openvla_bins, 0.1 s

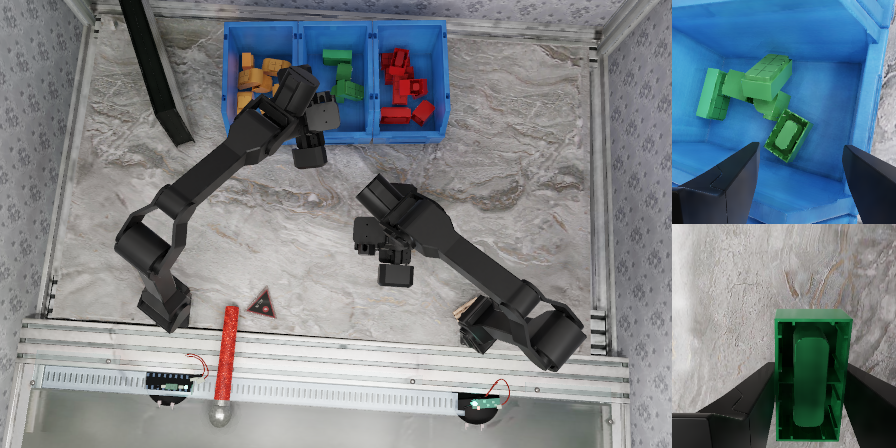R 104 29 1141, -12 12 99, 6 -99 13, 29. L -36 -218 1158, 38 -30 87, 17 95 25, 44. Camera 1223, 0 -20 -98

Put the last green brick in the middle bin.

120 107 131 136 121 128 0 108 141 124 121 122 126 154
